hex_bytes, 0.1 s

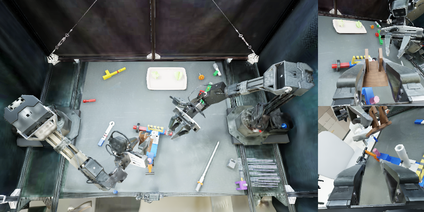R 60 804 233, -72 25 -65, -44 56 71, 26. L -47 775 211, 51 32 80, 84 -38 -38, 31. Camera 974, 1 91 42, 100 -2 0

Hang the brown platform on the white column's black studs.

7F48147FB7B27C27FC9438027D380382C7D3804FFF
